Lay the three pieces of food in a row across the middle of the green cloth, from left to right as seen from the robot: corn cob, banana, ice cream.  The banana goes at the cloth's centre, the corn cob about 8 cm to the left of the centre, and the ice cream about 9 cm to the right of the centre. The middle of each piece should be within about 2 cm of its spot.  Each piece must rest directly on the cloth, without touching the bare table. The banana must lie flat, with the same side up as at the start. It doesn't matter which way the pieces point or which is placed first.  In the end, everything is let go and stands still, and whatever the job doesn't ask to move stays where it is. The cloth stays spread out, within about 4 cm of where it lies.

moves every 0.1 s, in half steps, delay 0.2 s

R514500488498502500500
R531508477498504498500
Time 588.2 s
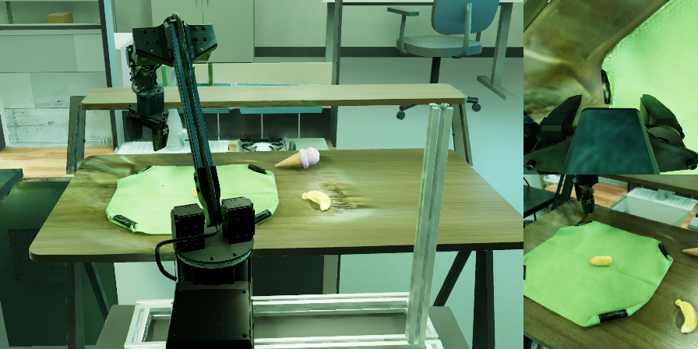C522 R443589527496599513420489559056

R564506454494516499500
R588504439492526499500
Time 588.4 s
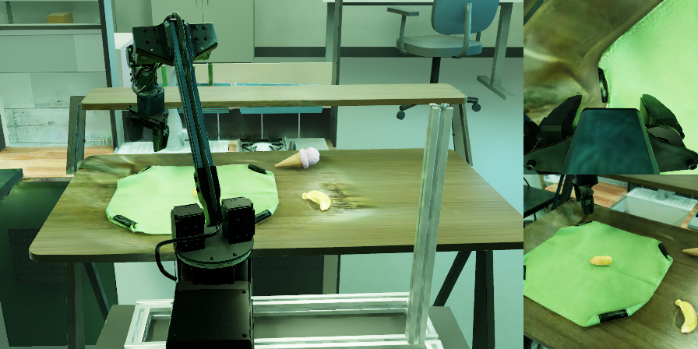C522 R444589524497599511420491559056

R609502429490536497500
R617500428490540497500
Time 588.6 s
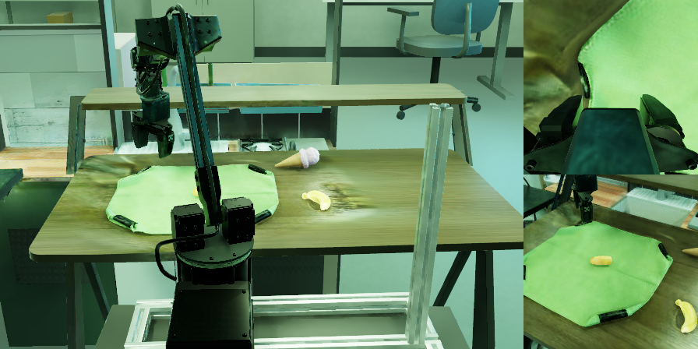C522 R451591517498600507424494565056

R602504437492532499500
R587508449496526501500
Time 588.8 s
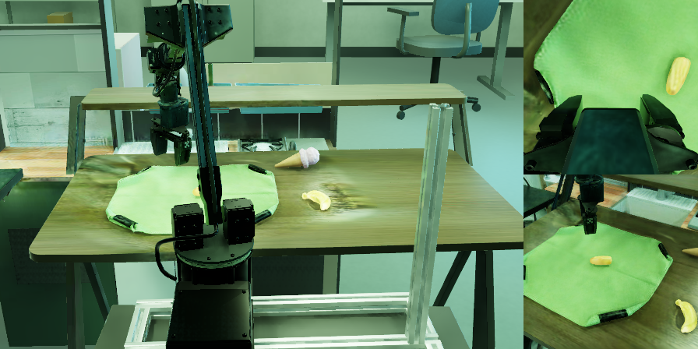C522 R458591512499600504430497572056

R556518471498518500500
R534528487498510500500
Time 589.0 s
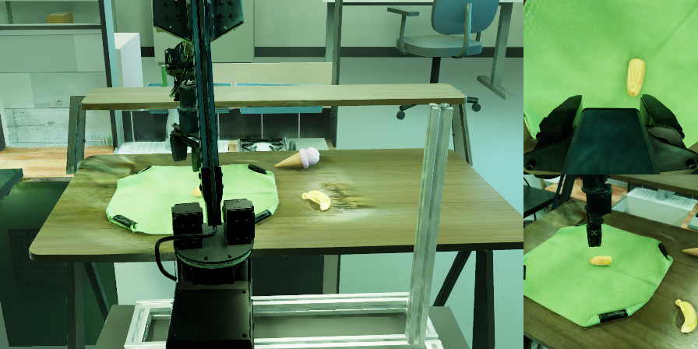C522 R469592504500600500439500579056

R514522498
R508514497
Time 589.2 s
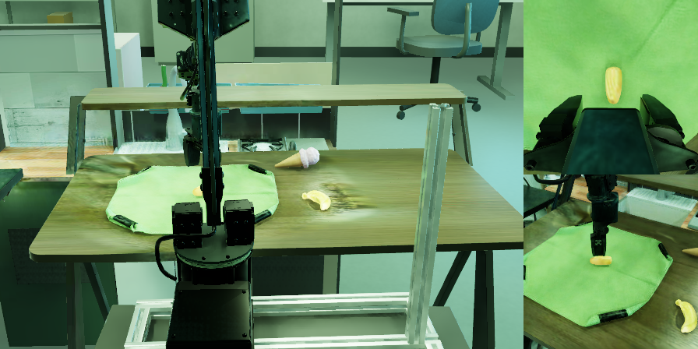C522 R472593503500600501442499581056

R506510497
R506508497
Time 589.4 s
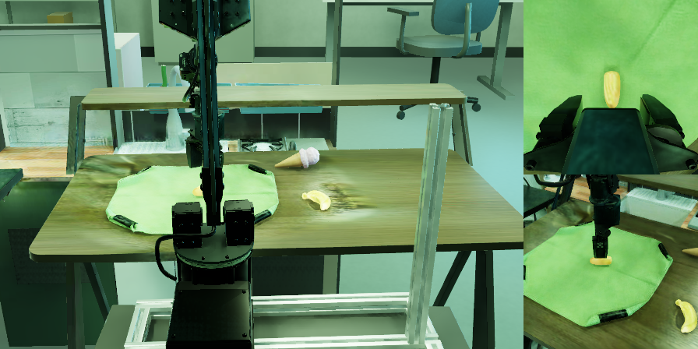C522 R472594503500600501442499581056

R504510499
R504510497
R504506497
